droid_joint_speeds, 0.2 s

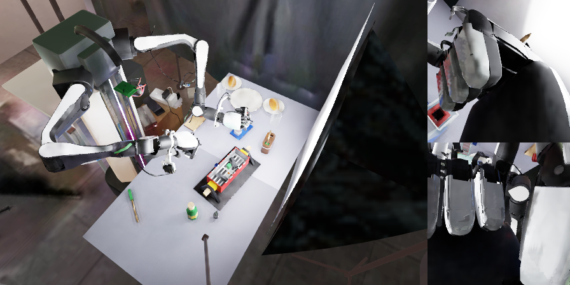R joints -10 -52 49 -135 23 57, 370 -77 151, -36 21 -91, -53 -85 2, 21, tips 33 93 71, 35 45 76, 22 74 4, 40 70 -7, 51 71 -24. L joints 48 -77 68 120 77 1, 497 301 96, 29 62 -73, 96 -22 19, 18, tips 36 -91 81, 36 -45 82, 20 -70 21, 33 -71 6, 48 -69 -7. Camera 799 -554 1161, -28 49 -83, 87 50 0

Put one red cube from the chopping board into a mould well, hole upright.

[0.00, 0.00, 0.00, 0.00, 0.00, 0.00, 0.73, 0.000, 0.000, 0.000, 0.000, 0.000, 0.000, 0.000, 0.000, 0.000, 0.000, 0.000, 0.000, 0.000, 0.000, 0.000, 0.02, -0.02, 0.02, 0.03, 0.02, -0.02, 1.00, 0.000, 0.000, 0.000, 0.000, 0.000, 0.000, 0.000, 0.000, 0.000, 0.000, 0.000, 0.000, 0.000, 0.000, 0.000]
